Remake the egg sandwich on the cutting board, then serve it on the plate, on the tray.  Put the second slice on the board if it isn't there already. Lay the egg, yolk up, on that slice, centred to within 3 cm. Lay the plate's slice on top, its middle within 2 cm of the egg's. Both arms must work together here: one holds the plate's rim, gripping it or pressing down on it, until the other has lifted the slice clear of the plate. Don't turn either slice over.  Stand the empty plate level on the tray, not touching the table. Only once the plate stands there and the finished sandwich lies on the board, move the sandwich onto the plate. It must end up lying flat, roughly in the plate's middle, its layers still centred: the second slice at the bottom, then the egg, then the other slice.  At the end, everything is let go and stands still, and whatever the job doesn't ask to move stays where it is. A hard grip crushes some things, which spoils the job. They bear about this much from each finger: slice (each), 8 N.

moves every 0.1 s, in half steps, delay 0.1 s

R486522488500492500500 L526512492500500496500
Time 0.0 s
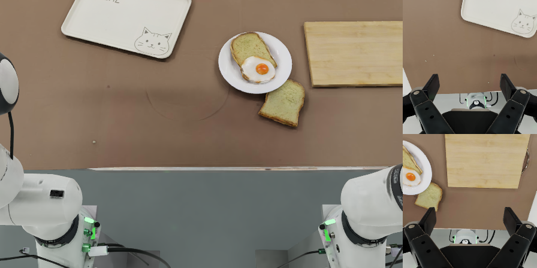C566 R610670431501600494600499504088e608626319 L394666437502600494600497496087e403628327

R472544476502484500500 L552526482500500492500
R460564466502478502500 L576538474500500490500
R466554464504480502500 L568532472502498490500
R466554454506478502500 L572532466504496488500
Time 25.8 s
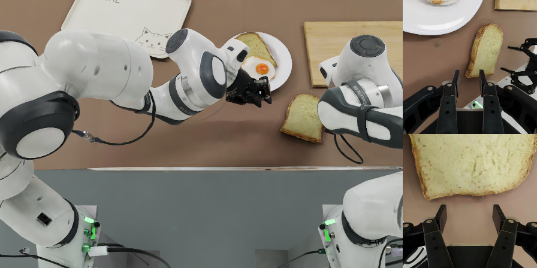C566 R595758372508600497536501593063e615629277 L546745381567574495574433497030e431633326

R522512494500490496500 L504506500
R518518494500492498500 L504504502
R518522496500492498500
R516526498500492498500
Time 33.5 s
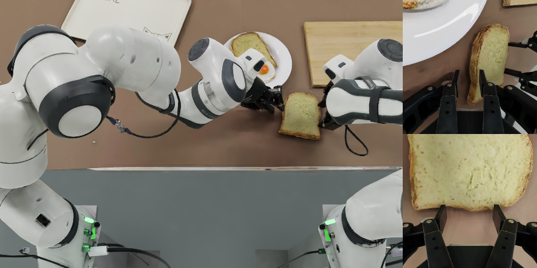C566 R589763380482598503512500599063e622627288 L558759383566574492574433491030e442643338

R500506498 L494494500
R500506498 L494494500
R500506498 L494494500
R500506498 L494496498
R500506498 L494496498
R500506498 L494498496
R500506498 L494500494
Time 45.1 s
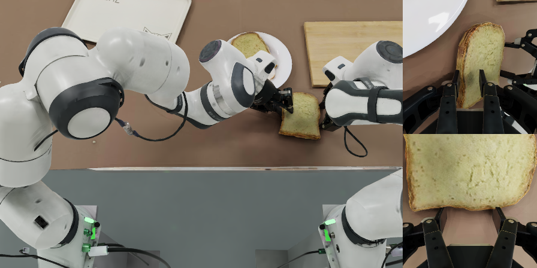C566 R589765379482598502513500599063e622626290 L564760382566575492574434491031e445645339

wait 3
R498498500500502500500
R498498500500504500500
R496500500500506500500
R496500498500510500500
R496500498500508500500
R496500498500506500500
R496500498
R496500498
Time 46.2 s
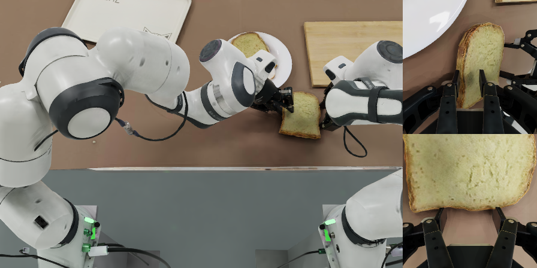C566 R589765379482598503515500599063e622626290 L565760382566575492574434491031e445645339

R496500498
hold
hold
hold
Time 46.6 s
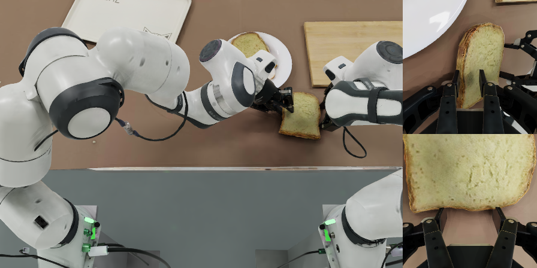C566 R589765379483598503516500599063e622626289 L564760382566575492574434491031e445645339

hold
R496492500 L502492498
R496482500 L502484498
R496474500 L500472498
R496468500 L500460498
R496464502 L500450496
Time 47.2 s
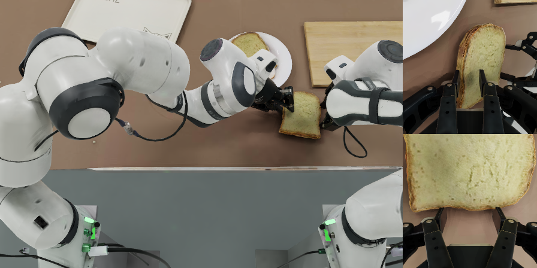C566 R589763379482598503517500599063e622627286 L565759383565575492575434492031e445645338

R494462502 L498444494
R492472500 L496454492
R490482500 L494466492
R488492500 L492476490
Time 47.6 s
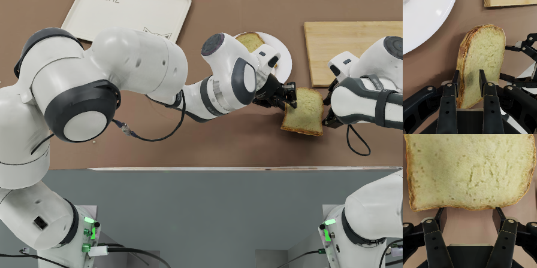C566 R590758379482598504518499598063e623629281 L566754383566575492574434491031e444643337

R488498498 L492484490
R488500498 L492486490
R488500498 L492486490
R488500498 L492486490
R488500498 L492486490
R488500498 L490486490
R488500498 L488486490
R498500516 L498486508500500500500
R506500534496494498500 L506486524500498498500
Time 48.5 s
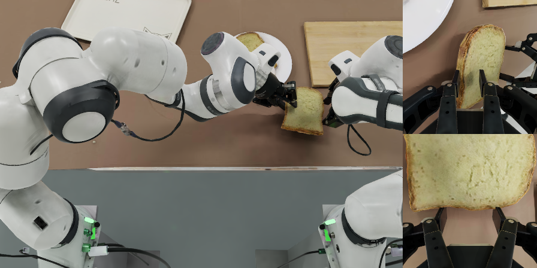C566 R590758379482598504517499598063e624629281 L566754383566575492574434491031e444643337

R516500552496492498500 L516486540500496498500
R524504564496490498500 L524488550
R530512572494490498500 L530496554498496500500
R532518574492490496500 L532502556496496500500
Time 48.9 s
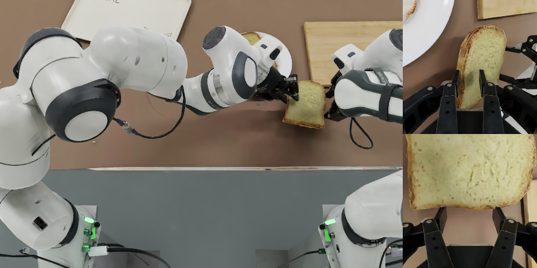C566 R592755385481598507516497599063e623628284 L568751389566575495574434492031e445645338

R532522576492490496500 L532508558496494500500
R532524578492490496500 L532508558
R530524574492490496500 L530508554498496500500
R526524568492490498500 L528508548
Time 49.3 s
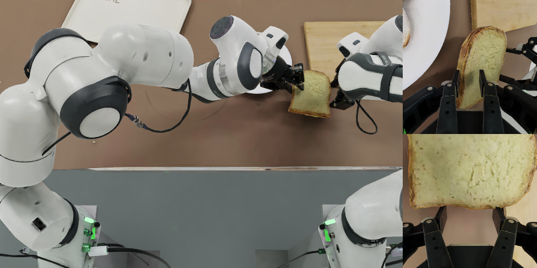C566 R597755394482598506513496599063e622626292 L572751398566575496575434495031e448648341

R520524560492492498500 L522506540498496500500
R512524546492494500500 L514506526
R508522540492496500500 L510504522
R506522536492496500500 L508502518
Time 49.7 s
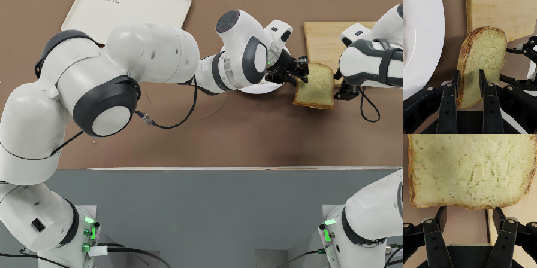C566 R600756400483598505511497599063e620625299 L575752402566575497575434496031e451652343

R506520534494496502500 L508502518
R506522534494496502500 L508502520
R506522534494496502500 L508502520498498500500
R506522534494496500500 L508504520
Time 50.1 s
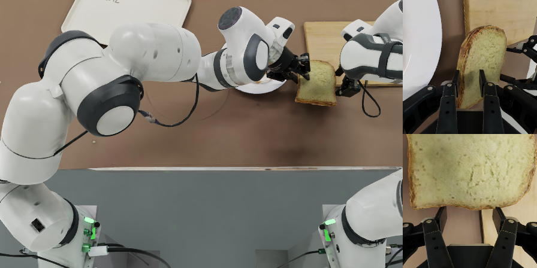C566 R602755402483598505510497599063e620625301 L577751405566575498575434496031e452653343

R504522532494496500500 L506504516
R502524526492496500500 L504504512
R498524520492496502500 L500504508
R498524518494496502500 L498502504
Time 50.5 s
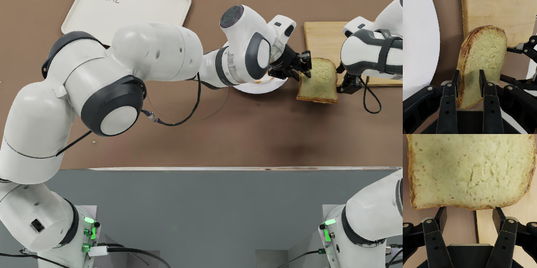C566 R603755404483598504510497599063e619625303 L578752406566575498575434497031e453654344

R496524516494496502500 L498502504
R496522516494496500500
R498522514494498500500
R500522508494498498500
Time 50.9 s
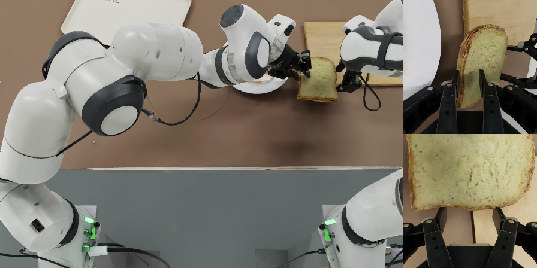C566 R602756406482598504508498600063e618625306 L577752407566575498575434497031e453655344

R502520502
R502514498 L502500496
R502506498 L502500496
hold
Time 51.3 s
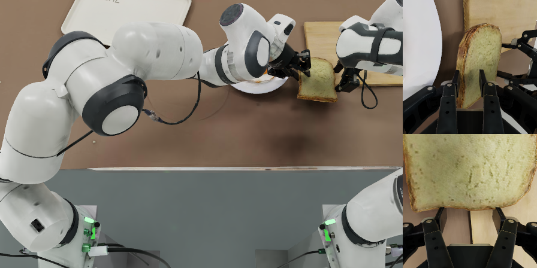C566 R602759406483599501508501600063e616625310 L577752407566575498575434497031e453655344

R500494498
R500494498
R500494498
R500494498
R500494498
R500494498
R500494498
R500494498
R508490514 L508496514
R518488532502498502500 L518494530500498498500
R526486548 L526494544500496500500
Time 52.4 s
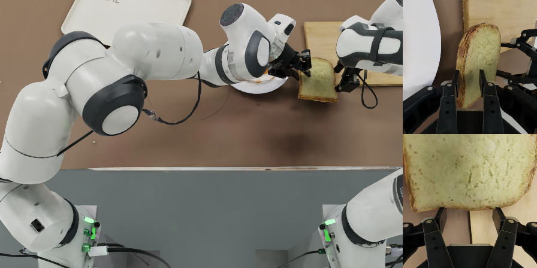C566 R603757408482598502507499600063e616625310 L579751409567574498574433498031e454656345

R530488558500496500500 L532496554500496500500
R532498564496496498500 L534500558498496500500
R534510566494494496500 L534504560500496500500
R536522568492494494500 L536506562500494502500
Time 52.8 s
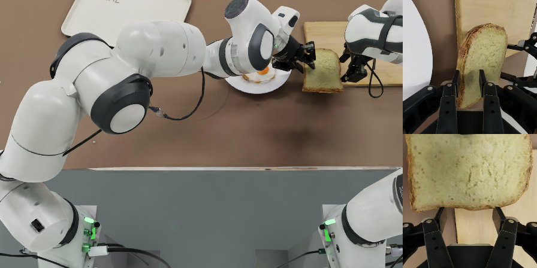C566 R607753415479598504506497600063e616625313 L582751415567574499574433500031e456660347

R538530570492494492500 L538506562502494502500
R540534570492494490500 L538506562502494502500
R540534568492494490500 L538506562
R532532552492496492500 L530502546
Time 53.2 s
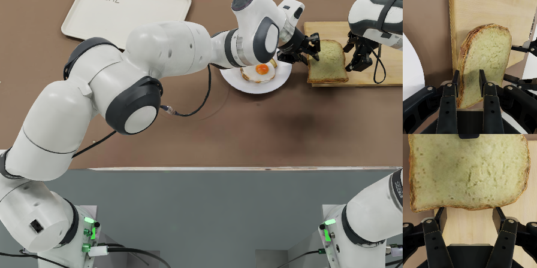C566 R611753423480598504503497600063e612626320 L587752423567574500574433503031e459668350

R530532548492496494500 L528502544504498500500
R528532542492496494500 L526500538
R528530540494496494500 L524498536504498500500
R522530532494498494500 L520496528
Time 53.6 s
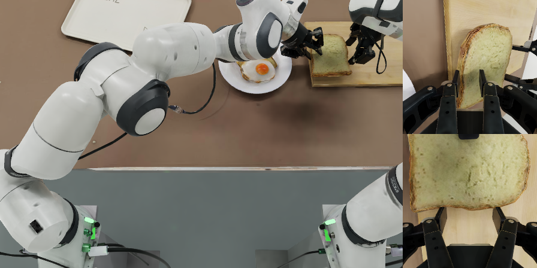C566 R614754429480598503501497600063e609627326 L590753428567574501574433503031e462674352

R518536524492498494500 L516504522
R514540516492498494500 L512508514
R512544514492498496500 L508510512
R510546512492498496500 L506512510502498502500
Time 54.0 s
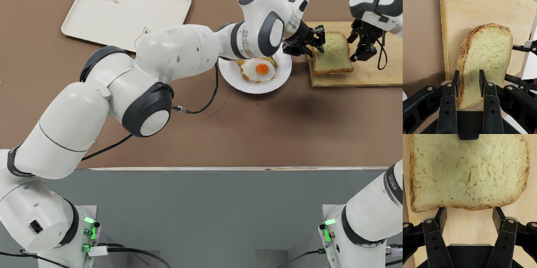C566 R615755431481598503500497600063e608628330 L591755430567574502574433504031e463678353

R510546512494498496500 L506512510
R510546512494500494500 L506510510
R510542512494500494500 L506504510
R508536512494500494500 L504500510
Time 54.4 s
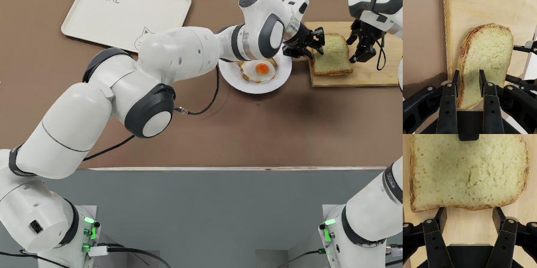C566 R616758431480598502501498600063e607629332 L592758430567574501574433505031e464680354

R508534510496498494500 L504498508
R506532510496498496500 L502496508
R506530510496498496500 L502496508
R506530510496498496500 L502496508
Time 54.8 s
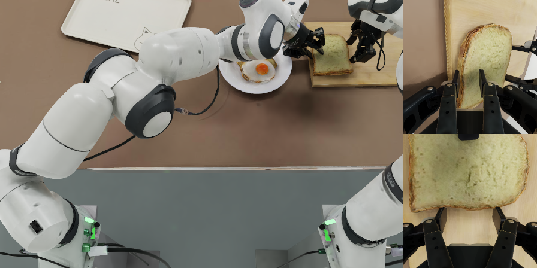C566 R616758432480598502500498600063e606630333 L592758430568574501574432505031e464681354

R506528508496500494500 L502496508
R504524506 L502496506
R502516504 L502498504
R500506502
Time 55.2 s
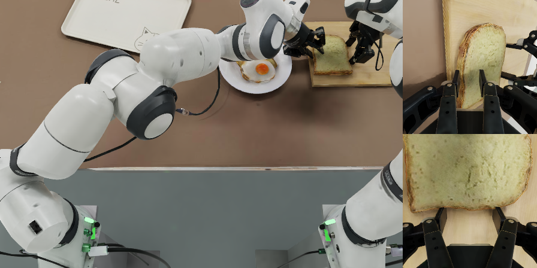C566 R617762433483599500499500600063e605631336 L592757431567574503574433504031e464681353

hold
R498496496
R498496496
R510494496 L488498494
R522492496 L480496486
R530472496 L468484478
R538454496 L456474470
